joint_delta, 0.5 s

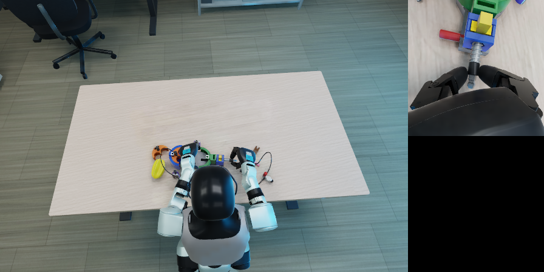R joints -19 -13 8 4 -51 20 5, 318 -111 51, 17 50 -85, 98 0 19, 16, tips -11 67 125, -8 89 121, -47 42 56. L joints -37 4 -15 17 66 29 -22, 340 52 41, -5 -41 -91, 99 -12 0, 89, tips 18 27 125, 20 132 131, 46 40 54. Camera -112 27 1105, 47 -1 -88, -5 -100 -2

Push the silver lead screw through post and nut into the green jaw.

R496497499497508494511484i500500500m500500500 L498498497501494490500505t500501500i500500500
